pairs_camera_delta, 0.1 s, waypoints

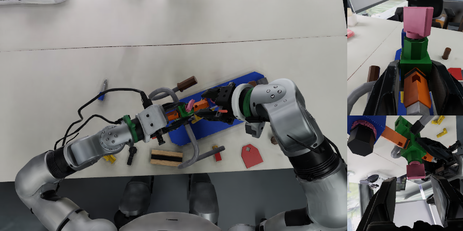R 59 -22 590, -65 -1 76, -39 86 -33, 35. L 22 -9 651, 89 -34 29, 39 91 -14, 26. Camera 862, -1 -15 -99

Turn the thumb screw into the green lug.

R: position x=-2 y=+1 z=-1 rotation rx=+0.5 ry=-0.2 rz=+0.0 grip=+1 | L: rotation rx=-0.3 ry=-0.4 rz=+0.2 grip=-26
